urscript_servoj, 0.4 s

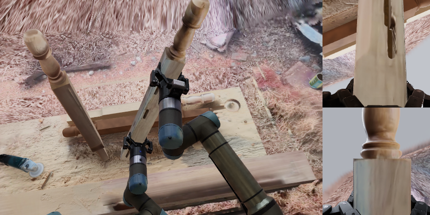R joints 113 -77 67 -166 -122 -155, 662 -99 736, 98 -17 -7, -18 -91 -37, 77. L joints 38 -74 116 -194 -45 2, 635 78 313, 94 -5 -34, 18 91 37, 77. Camera 0 -1 1483, 55 -4 -83, -16 -99 -5
servoj([1.9732, -1.3419, 1.1624, -2.8913, -2.1345, -2.7052]) # right
rq_move(32) # right
servoj([0.6580, -1.2904, 2.0285, -3.3808, -0.7845, 0.0421]) # left
rq_move(32) # left

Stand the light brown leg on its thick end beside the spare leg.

servoj([2.1063, -1.1472, 0.9975, -3.0402, -2.1100, -2.9635]) # right
rq_move(148) # right
servoj([0.7208, -1.1159, 2.0051, -3.6430, -0.7232, -0.0954]) # left
rq_move(149) # left
